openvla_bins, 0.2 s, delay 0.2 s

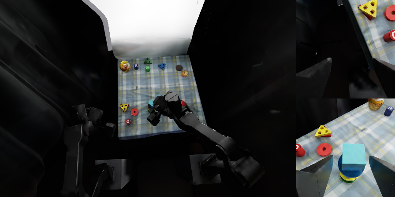R 27 33 817, -62 -22 76, 61 -74 28, 52. L -234 124 776, 12 -2 99, 96 27 -11, 59. Camera 875, -1 -38 -93

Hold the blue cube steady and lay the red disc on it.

129 129 128 143 109 134 156 128 128 128 128 128 128 175
